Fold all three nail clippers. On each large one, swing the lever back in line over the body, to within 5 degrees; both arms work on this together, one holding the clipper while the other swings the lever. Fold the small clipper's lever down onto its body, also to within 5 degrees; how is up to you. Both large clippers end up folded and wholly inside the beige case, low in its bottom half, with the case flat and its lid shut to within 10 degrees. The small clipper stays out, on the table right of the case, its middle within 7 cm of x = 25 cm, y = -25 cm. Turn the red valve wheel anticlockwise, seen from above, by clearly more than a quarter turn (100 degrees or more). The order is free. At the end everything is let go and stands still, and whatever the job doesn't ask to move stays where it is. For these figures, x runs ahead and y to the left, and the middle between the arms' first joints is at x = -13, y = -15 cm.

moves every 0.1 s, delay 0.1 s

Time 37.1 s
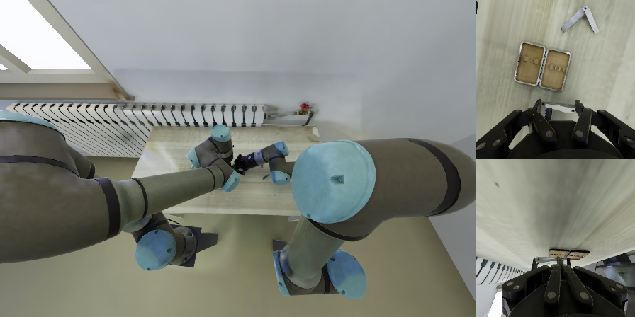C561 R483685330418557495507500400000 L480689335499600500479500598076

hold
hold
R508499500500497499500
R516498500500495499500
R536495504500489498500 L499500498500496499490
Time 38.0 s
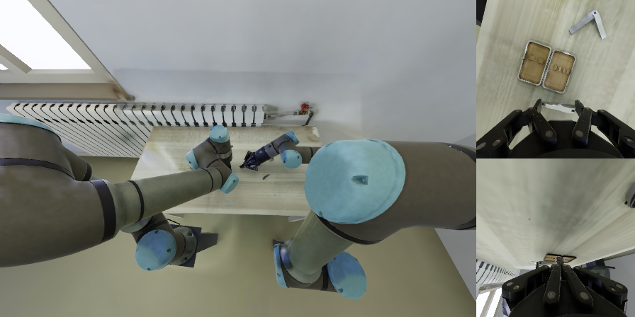C561 R507682334423558473533500406000 L478690331500600500458500591076

R559491514500481501500 L483502483500465500490
R545494511499486501500 L482502481499462500490
R532496508500490501500 L483502481499462500490
R514498502500496500500 L483502481500463500490
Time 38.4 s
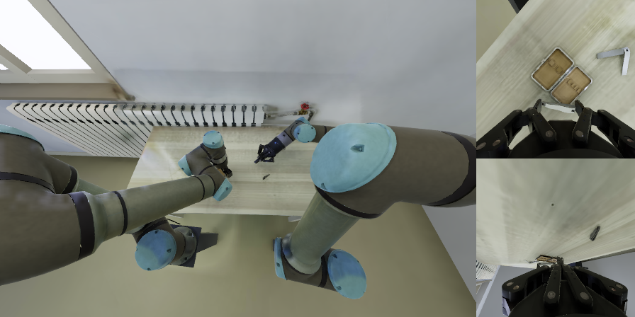C561 R522680337428557461548500412000 L473690326501600500425501567076

R506499501 L482502481500462501490
L482502481500462501490
L482502481499462500490
L484502483500467500490
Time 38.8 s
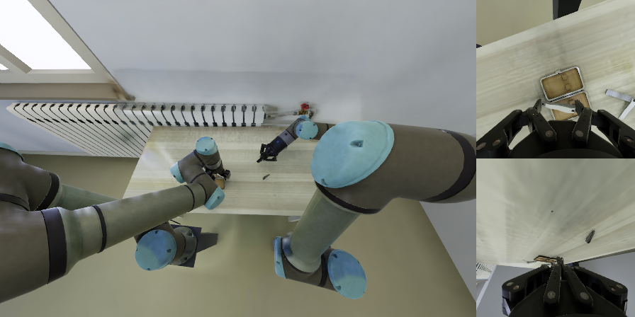C561 R524680338429557460549500413000 L466690319500600500403500524076

L486502485500470500490
L490501489500479501490
L492501492500485500490
L496501496500494500490
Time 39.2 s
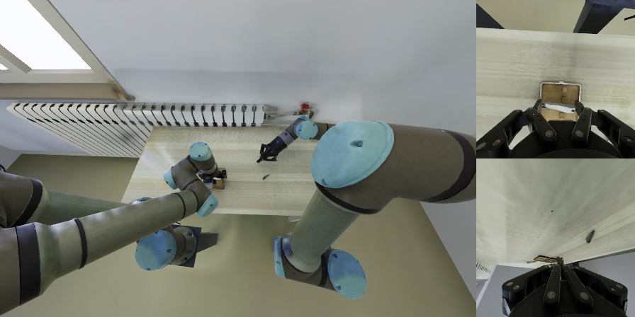C561 R523680338429557460549500413000 L463691315500600500400500495076

L498501498500497500490
hold
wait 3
L498507499
L498512499
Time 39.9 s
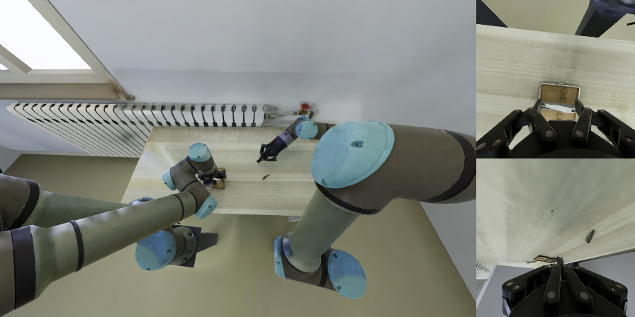C561 R523680337429557460549500413000 L462691315500600500400500492076

L497517499
L498516500
L498513500
L499509500
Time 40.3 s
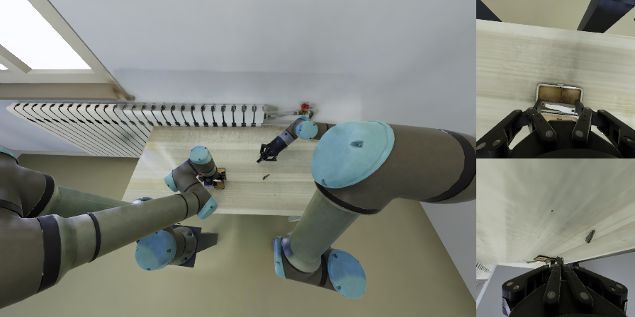C561 R523680337429557460549500413000 L462697314500600500400500492076

L499504499
L499502499
hold
hold
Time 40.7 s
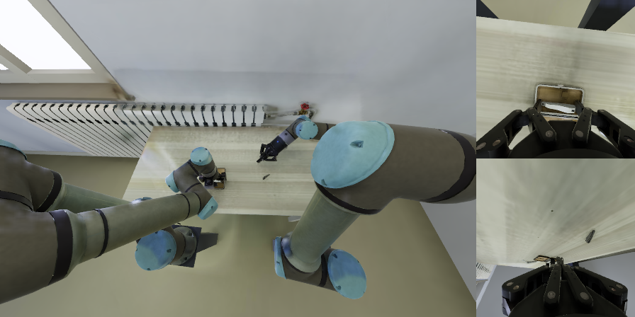C561 R523680337429557460549500413000 L462698314500600500400500492076

L499500500500501500514
L499500500500501500505
L500497500500501500505
L500494500
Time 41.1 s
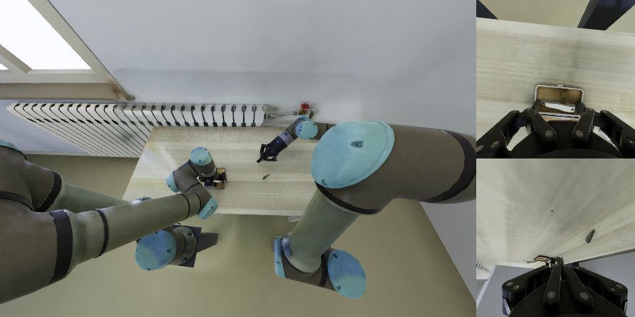C561 R523680337429557460549500413000 L461698314500600500400500493083

L494489504500504500500
L488486508500508500500
L472487518500517500500
L461490524500524500500
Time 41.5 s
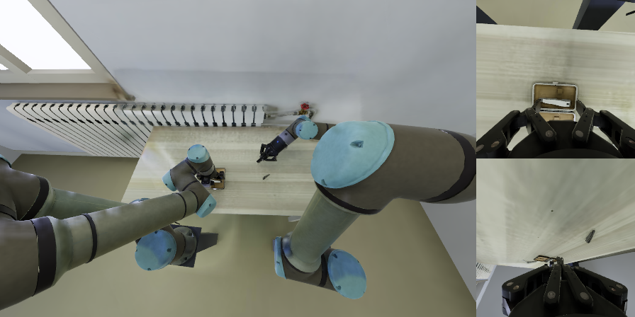C561 R523680337429557460549500413000 L457693317500600500400500502081

L450494531500531500507
L447497532500534500507
L448498531500533500507
L451498529500531500500
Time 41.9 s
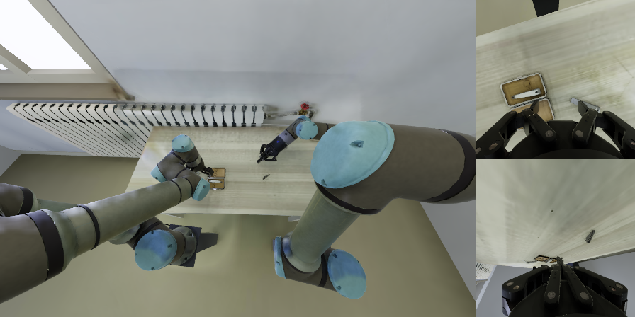C561 R523680337429557460549500413000 L438692328500600500409500542088

L464498521500522500500
L475499515500515500500
L489500506500506500500
L495500503
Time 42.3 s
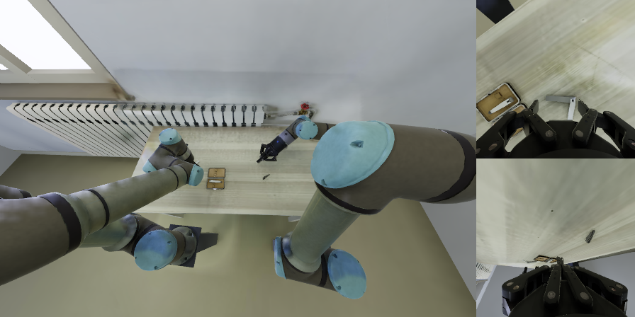C561 R523680337429557460549500413000 L428691334500600500420500561088

hold
hold
L499506500
L499512500
L498518499
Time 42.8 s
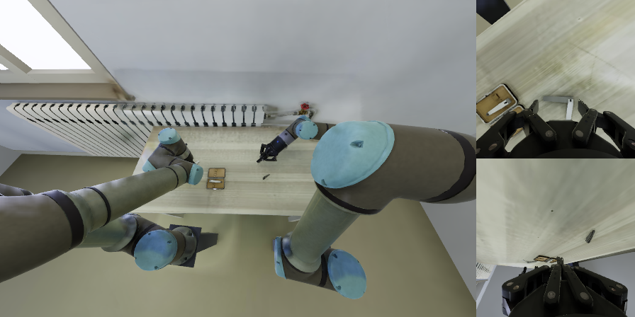C561 R523680337429557460549500413000 L428693334500600500420500560088

L498520499499499500500
L498516499
L500511499
L500504499
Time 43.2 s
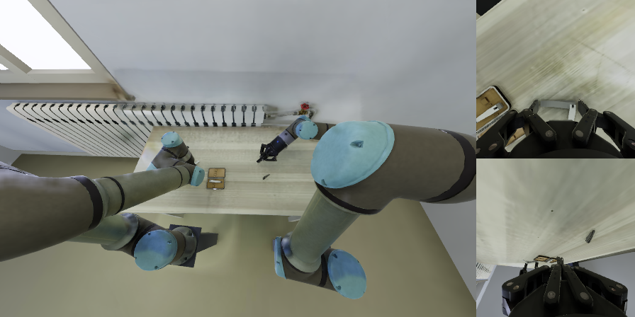C561 R523680337429557460549500413000 L427699334500600500420500560088

hold
hold
hold
R493500502 L500500500500500500478
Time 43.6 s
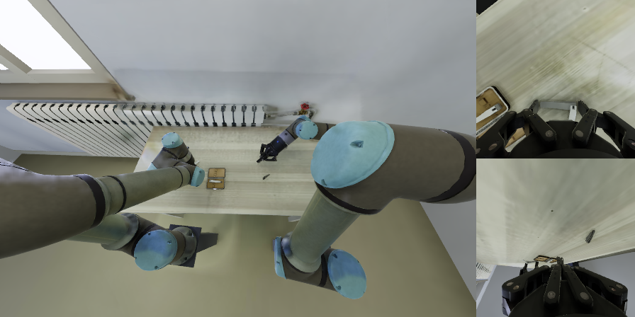C561 R523680337429557460549500413000 L427699334500600499420500560088

R487501503 L500500500501500500478
R470504508 L500500500501500500479
R459506511 L500500499500500500489
R448508513 L501496499500500500489
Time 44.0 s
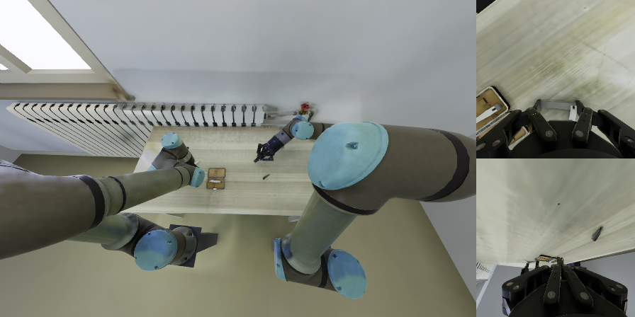C561 R514681339429558460549500413000 L427699334500600500420500560077

R447508513 L501492499500500500489
R446508513 L512485500500504500490
R445507514 L521482499500509500490
R445508514 L540482498500516500490
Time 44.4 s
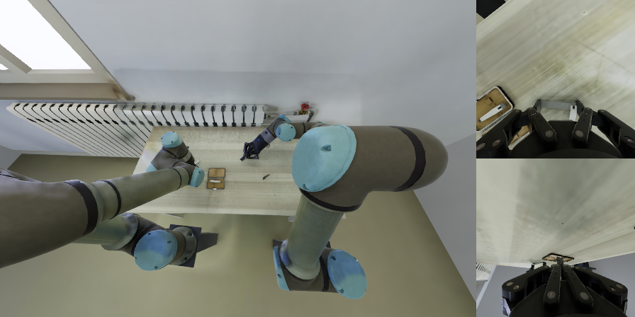C561 R495683344429558460549500413000 L431695333500600500423500563077

R445508514 L550486496500521500490
R448508513 L557489495500523500490
R450507512 L555490495501523500490
R462507509 L542493497501517500490
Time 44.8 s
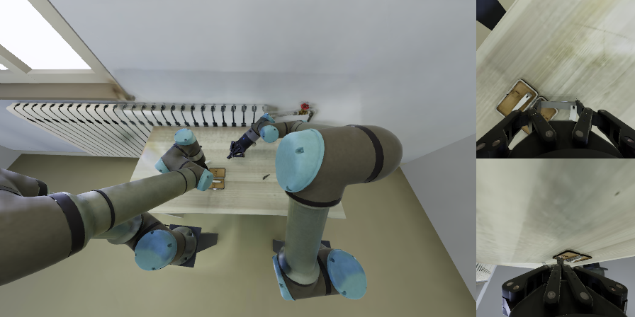C561 R476685348429558460549500413000 L449691331500600500442500581077

R472505507 L530494499500512500490
R488503504 L513497500500505500490
R494502502 L506498500
R500501501
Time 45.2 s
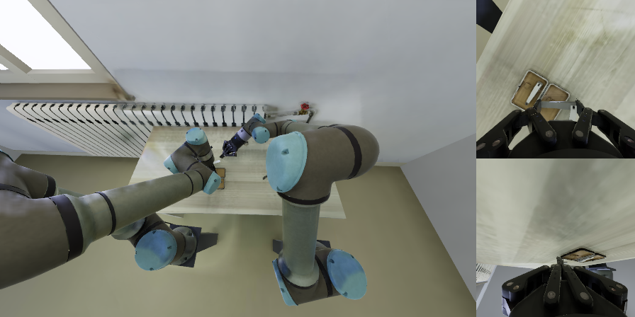C561 R469686350429558460549500413000 L457689331500600500451500587077

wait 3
R494501500
R489501499
R482501496499501500500
R479500493499502500500
R490500484
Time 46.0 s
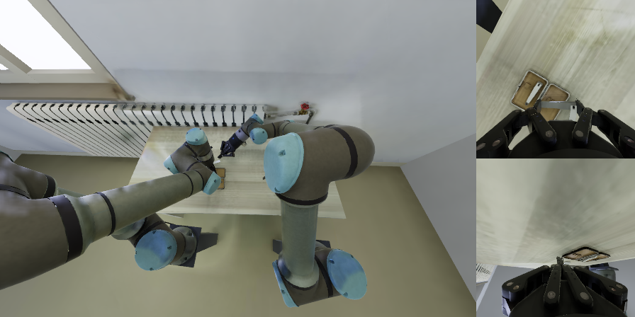C561 R464686349428557460548500412000 L457689331500600500451500587077

R503500476
R510498470
R508498468
R501498467
